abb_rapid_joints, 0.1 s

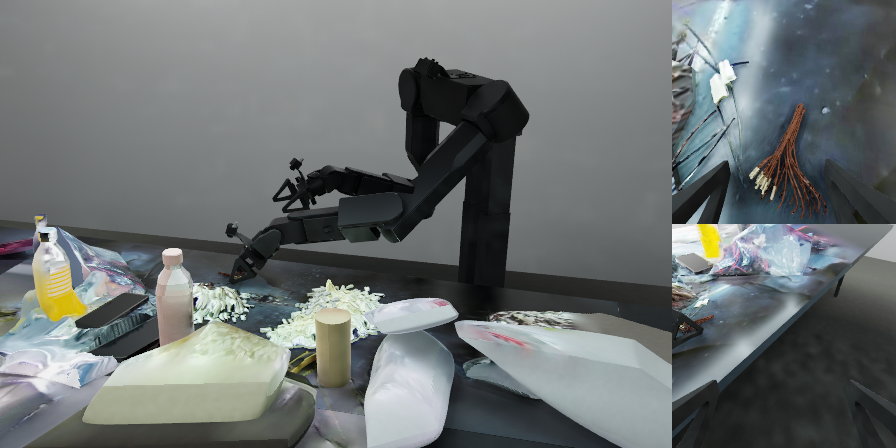R joints 3 6 -1 -112 -5 -1 43, 437 -236 126, 92 -2 -39, -1 -100 2, 99. L joints 49 -2 -62 45 46 11 -35, 626 -26 16, 59 -31 -74, -46 -89 0, 71. Camera 1005 1739 811, -33 -88 -34, -94 35 0
T_ROB_R: MoveAbsJ [2.8,5.6,-1.1,-112.3,-4.6,-0.8,42.6], vmax, fine, tool0;
T_ROB_R: g_MoveTo 99.4;
T_ROB_L: MoveAbsJ [49.3,-2.1,-61.7,45.2,46.5,10.7,-35.2], vmax, fine, tool0;
T_ROB_L: g_MoveTo 71.5;

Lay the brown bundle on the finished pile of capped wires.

T_ROB_R: MoveAbsJ [2.8,5.4,-0.9,-112.2,-4.3,-0.9,42.5], vmax, fine, tool0;
T_ROB_L: MoveAbsJ [49.2,-1.8,-61.7,45.0,46.8,10.4,-35.4], vmax, fine, tool0;
T_ROB_L: g_MoveTo 72.8;
